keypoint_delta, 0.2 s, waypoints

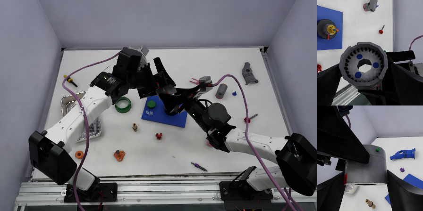R 42 702 457, -64 -18 75, 60 48 63, 68. L 22 692 473, 66 57 49, 67 -74 -6, 85. Camera 969, 0 87 50, 100 -1 0

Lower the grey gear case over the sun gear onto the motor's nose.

R500500500525520526475480474 L500501500503498499496505498
